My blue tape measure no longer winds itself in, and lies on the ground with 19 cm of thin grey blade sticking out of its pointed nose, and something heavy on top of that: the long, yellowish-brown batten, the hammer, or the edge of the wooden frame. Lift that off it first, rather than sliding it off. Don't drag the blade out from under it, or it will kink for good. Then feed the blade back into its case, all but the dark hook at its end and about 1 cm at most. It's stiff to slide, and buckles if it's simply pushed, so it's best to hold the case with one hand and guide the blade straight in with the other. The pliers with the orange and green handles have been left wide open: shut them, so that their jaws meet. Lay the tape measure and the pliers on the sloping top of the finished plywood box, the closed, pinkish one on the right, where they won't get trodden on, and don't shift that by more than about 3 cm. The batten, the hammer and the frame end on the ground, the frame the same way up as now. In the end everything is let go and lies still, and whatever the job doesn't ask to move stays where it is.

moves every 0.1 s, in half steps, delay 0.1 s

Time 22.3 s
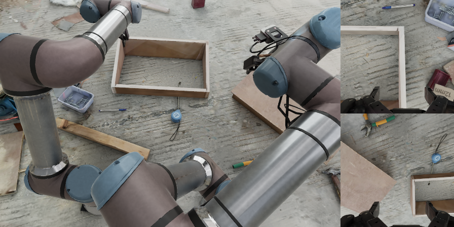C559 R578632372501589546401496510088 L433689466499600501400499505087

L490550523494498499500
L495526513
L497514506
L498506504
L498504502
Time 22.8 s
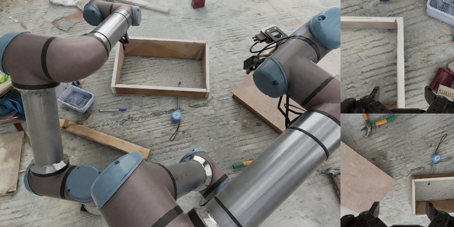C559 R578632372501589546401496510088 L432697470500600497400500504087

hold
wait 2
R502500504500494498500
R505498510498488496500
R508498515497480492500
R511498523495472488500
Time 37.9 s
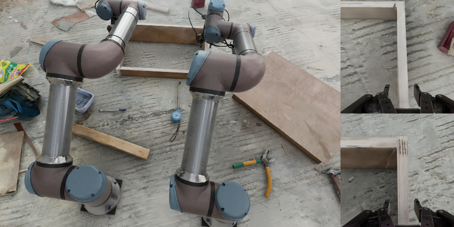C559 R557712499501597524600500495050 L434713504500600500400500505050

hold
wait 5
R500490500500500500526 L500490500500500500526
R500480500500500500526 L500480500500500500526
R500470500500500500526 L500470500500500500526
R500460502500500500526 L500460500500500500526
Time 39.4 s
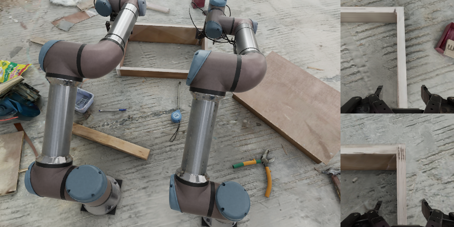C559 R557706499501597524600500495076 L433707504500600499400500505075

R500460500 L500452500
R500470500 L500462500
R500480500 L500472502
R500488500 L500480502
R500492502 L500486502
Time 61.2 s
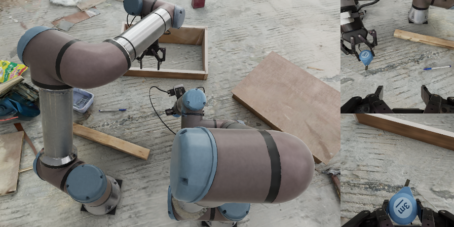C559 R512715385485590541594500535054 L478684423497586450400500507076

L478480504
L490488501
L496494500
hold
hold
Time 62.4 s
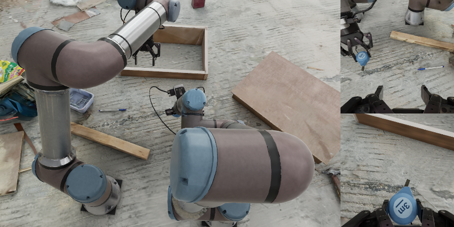C559 R512715385485590541594500535054 L474680424497587450400500507076

R507498507500502500490
R527494523500514500490
R560488550498530500490
R603480579500552500490
R650470606500572500490
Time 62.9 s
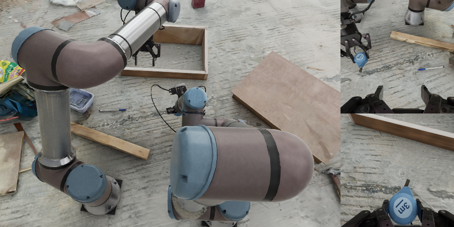C559 R515714387487590542595500531054 L474681423497587450400500507076

R695460626502592500490
R738450635506608499490
R696458606504588500490
R724452601508598499490
R750444594512606499490
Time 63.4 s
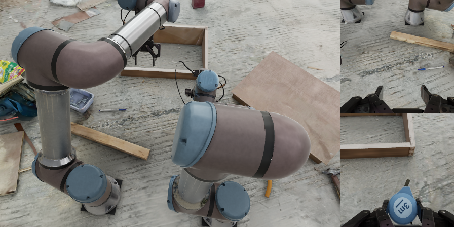C559 R542708405506589544599500486054 L474681423497586450400500507076

R705454570510586499490
R739446567514598497490
R764438556518606496490
R714450541516586496490
R741440530520596496490
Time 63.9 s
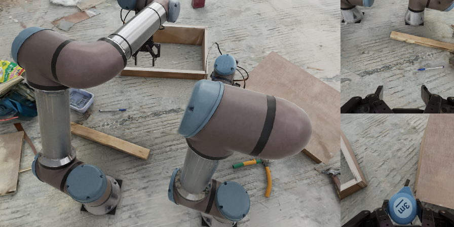C559 R576701416529587541580501440054 L474681423497586450400500507076

R751436517521598494490
R700448509518578496490
R711444497521582494490
R706444488521580492490
R703444480523578491490
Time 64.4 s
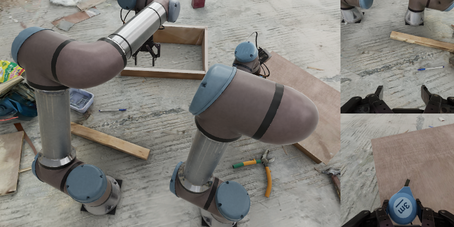C559 R610692419548582531546507411054 L474681423497586450400500507076

R683448476521570492490
R643460479515554492490
R595472484512536495490
R555484490506522497490
R530492495504512498490
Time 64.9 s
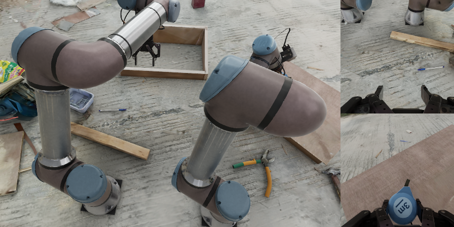C559 R634686416559578521516515402054 L474681423497586450400500507076

R516496496
R508498499
R504498500
hold
hold
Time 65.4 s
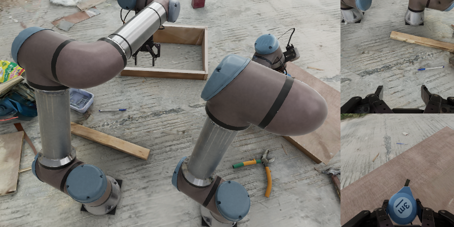C559 R636685416561577520512516402054 L474681424497587450400500507076

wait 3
R500510500
R500520502
R502530502
R502540502
R502544502
R502546502
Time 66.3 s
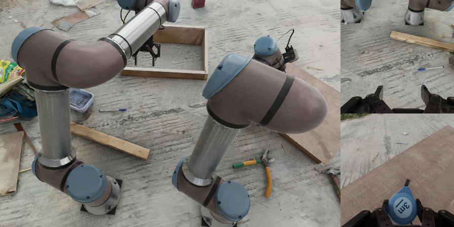C559 R637687416561577520512516402054 L474681424497587450400500507076

R502542502
R502540502
R502534502
R502530502
R502522500
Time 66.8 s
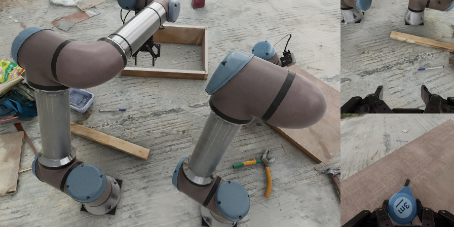C559 R637693417561577520512516402054 L474681424497587450400500507076

R500516500
R500510500498500502522
R500508500498500502522
R500506498498500502522
R500504500500500500522
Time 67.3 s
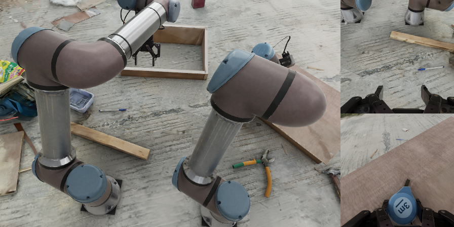C559 R638695417561577520512516402055 L474681424497587450400500507076

R498494498500500500521
R496486496500498500505
R493476495
R491468493
R491464493
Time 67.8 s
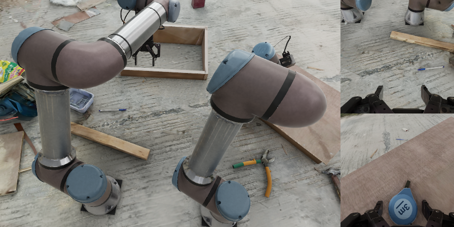C559 R638695417561577520512516402076 L474681424497587450400500507076

R491464491
R491462493
R491460493
R491462495
R491464495
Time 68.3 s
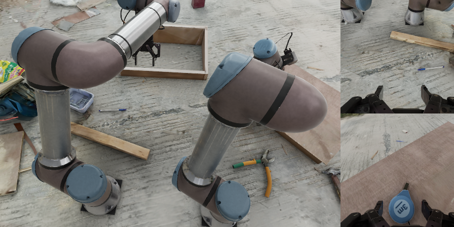C559 R636690415560577520512516402076 L474681424497587450400500507076

R494474497
R496482496
R498488498
R498492500
R500494500
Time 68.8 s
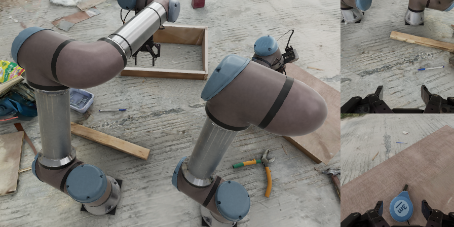C559 R636686415560577520512516402076 L474681424497587450400500507076

R500494500
R500496500
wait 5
R501502494502504502500
R509504475505514508500
R518508446512530515500
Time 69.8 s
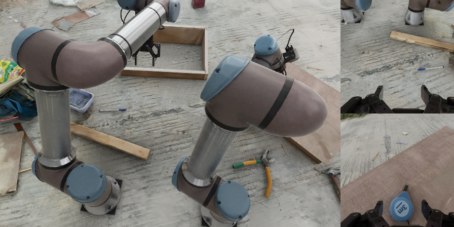C559 R636686415561577520512516402076 L474681424497587450400500507076

R527514411519548524500
R531520380526566531500
R532524352530580537500
R528528332535594541500
R519532321535602543500
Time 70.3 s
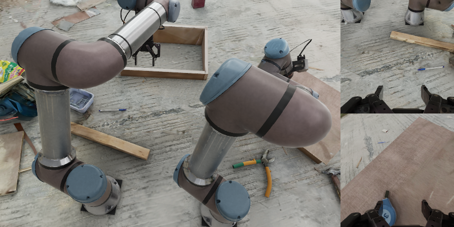C559 R640687401555582513484526405076 L474681424497587450400500507076

R507534320535606541500
R496534329532604539500
R487532346530596533500
R484526373525584527500
R484520405518564522500
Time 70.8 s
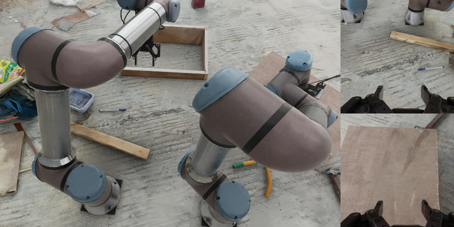C559 R641692376542591503434533432076 L474681424497587450400500507076

R487514439512542515500
R490510465507524509500
R494506481503512506500
R497506490500506502500
R497504494
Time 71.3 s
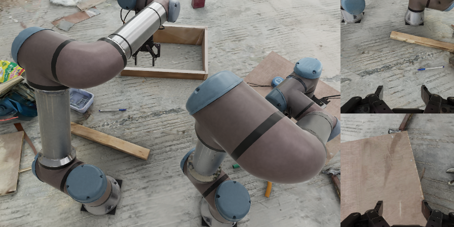C559 R640693367536593501419531450076 L474681424497587450400500507076

R498504496
R498502498
R500502498
hold
R499504494502504502500
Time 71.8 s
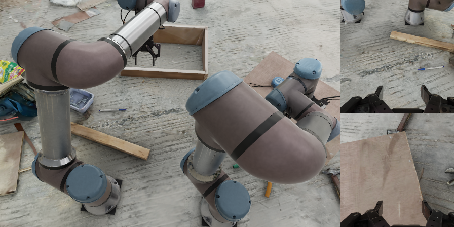C559 R639694366535594500418531451076 L474681424497587450400500507076

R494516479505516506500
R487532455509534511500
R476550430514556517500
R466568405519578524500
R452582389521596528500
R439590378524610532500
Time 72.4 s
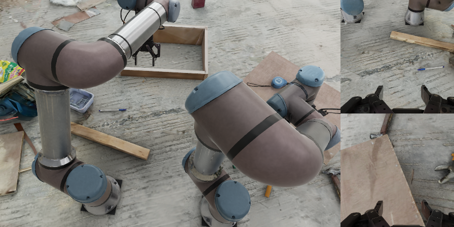C559 R637699358529596498408527471076 L474681424497587450400500507076

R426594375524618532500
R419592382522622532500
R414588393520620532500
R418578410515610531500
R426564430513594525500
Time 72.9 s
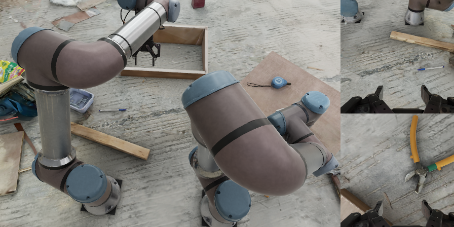C559 R628712341513599497404513525076 L474681424497587450400500507076

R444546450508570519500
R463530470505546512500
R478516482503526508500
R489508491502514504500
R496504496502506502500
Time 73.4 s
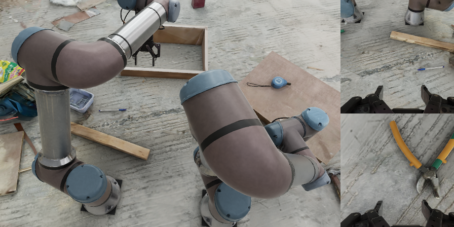C559 R618720332501600499421501562076 L474681424497587450400500507076

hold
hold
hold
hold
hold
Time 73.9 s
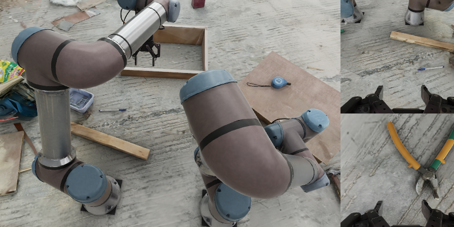C559 R618720332500600500423500563076 L474681424497587450400500507076

hold
R490500503
R480502504500496500500
R470504505500494500500
R462504506500492500500
R458506506500490500500
R457506509498490500500
R457506509498490500500
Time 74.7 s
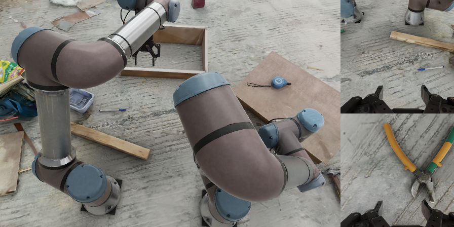C559 R614721333500600500421500561076 L474681424497587450400500507076

R455508509498490500500
R454508507498490500500
R454508507500490500500
R464506504500492500500
R466504504500492500500
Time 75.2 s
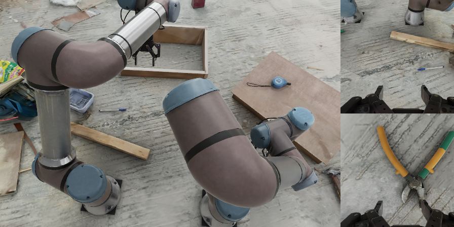C559 R608722334500600500418500557076 L474681424497587450400500507076

R468504503500492500500
R472504505500494500500
R472508505500494502500
R474510505500494502500
R474510505
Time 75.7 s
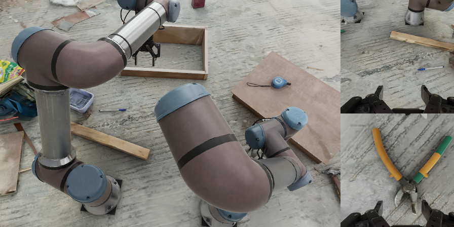C559 R603722335501600500416500554076 L474681424497587450400500507076

R480510502
R486512502
R490514501
R494516501
R496516500
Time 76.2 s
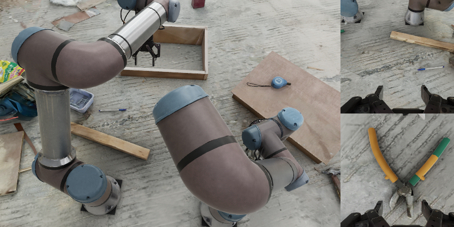C559 R601724335500600501415500552076 L474681424497587450400500507076

R496516500
R498514500
R498512500
R498512500
R498512500
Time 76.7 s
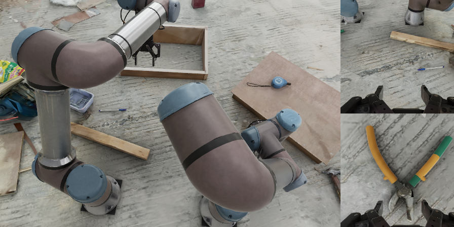C559 R600726336500600501415500552076 L474681424497587450400500507076

R498510500
R498510500
R498510498
R498510498
R498510498
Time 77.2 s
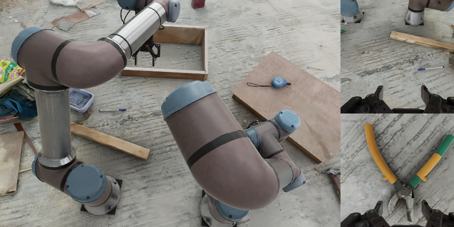C559 R600727336500600501415500552076 L474681424497587450400500507076

R498508500
R500508500
R500508500
R500508500
R498508500
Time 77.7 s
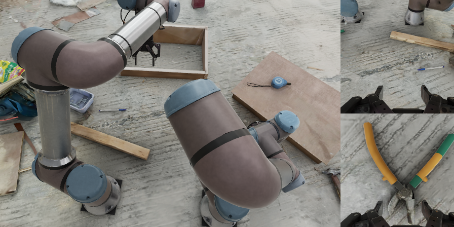C559 R600729336500600501415500552076 L474681424497587450400500507076

R498506498
R498504498498498500460
R498502498498498500460
R498500500498498500460
hold
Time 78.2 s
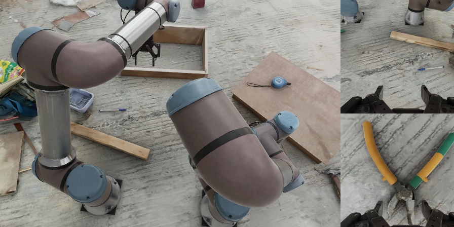C559 R600729336500600500415500552076 L474681424497587450400500507076

R500500500500500500460
R500500500500500500460
R500498500500500500463
R500498500500500500464
R500498500500500500464
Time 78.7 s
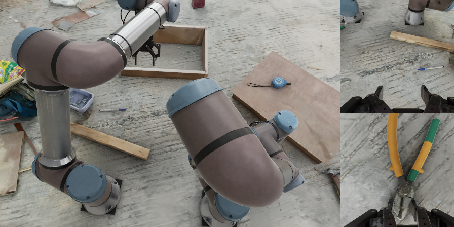C559 R600729336500600500414500551037 L474681424497587450400500507076

R502498500500500500464
hold
hold
R502500500500500500540
R500500498500500500540
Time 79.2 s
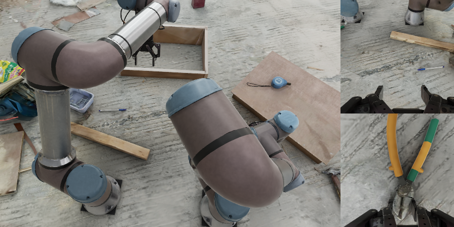C559 R600729335500600500414500551036 L474681424497587450400500507076

R493500491500500500540
R488500483500500500540
R481502474500500500540
R476502468500500500533
R474504465498502502519
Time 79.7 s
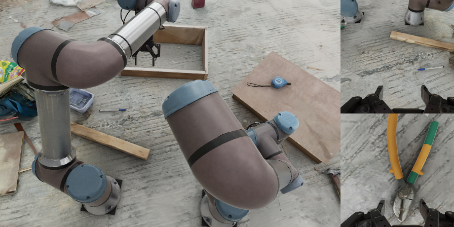C559 R599729334500600500414500551072 L474681424497587450400500507076

R472504465498502502512
R470506465496502502509
R470506465494502503500
R468508465494502505500
R468508463492502505500
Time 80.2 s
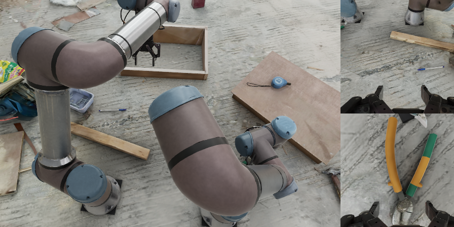C559 R596729329500600499415500552088 L474681424497587450400500507076

R468508463492502505500
R468508463492502505500
R468508463492502505500
R470508465494502505500
R475506473494502505500
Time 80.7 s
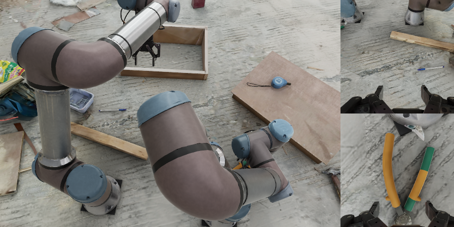C559 R591730324497600495415500553088 L474681424497587450400500507076

R477506476
R479506476
R484506482
R487504487
R491504491498502502460
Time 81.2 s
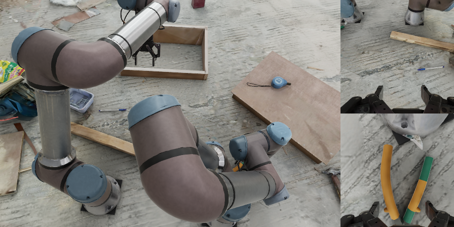C559 R588731320496600494416500554088 L474681424497587450400500507076

R493502495498500502460
R496502496498500500460
R496500498
R498500500498500500460
R498500500500500500460
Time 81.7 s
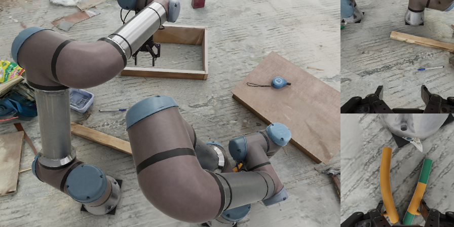C559 R588731319496600493416500554070 L474681424497587450400500507076

R498490500500500500460
R498482502500500500460
R503474506
R507466509
R509464513
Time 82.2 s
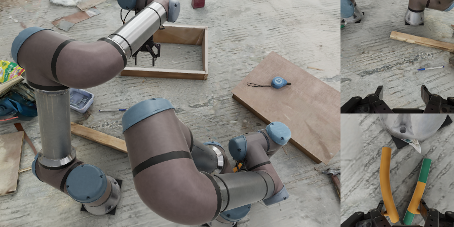C559 R587729319495600492416500554069 L474681424497587450400500507076

R512462517
R512464517
R512468517
R509476513
R507484509
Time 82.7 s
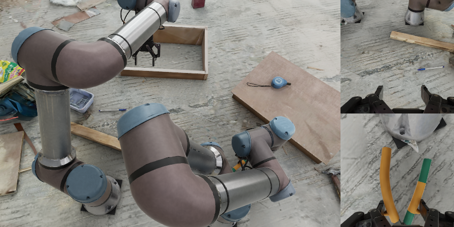C559 R589724321496600492416501554069 L474681424497587450400500507076

R505490508
R502494504
R502496504
hold
hold
